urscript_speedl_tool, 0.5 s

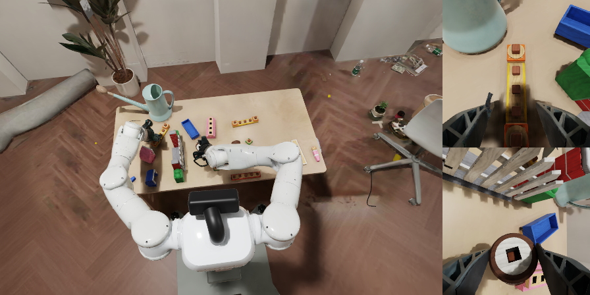R -130 1206 636, -42 71 56, -16 -67 73, 51. L -399 1242 730, 22 86 45, 90 0 -43, 51. Camera 1304, -2 89 46, 100 2 0

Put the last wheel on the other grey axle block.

speedl(in_tool([-0.001, -0.031, -0.014, -0.01, -0.09, -0.71]), a=5) # right
rq_move(221) # right
speedl(in_tool([0.000, 0.000, 0.000, 0.00, 0.00, 0.00]), a=5) # left
rq_move(95) # left
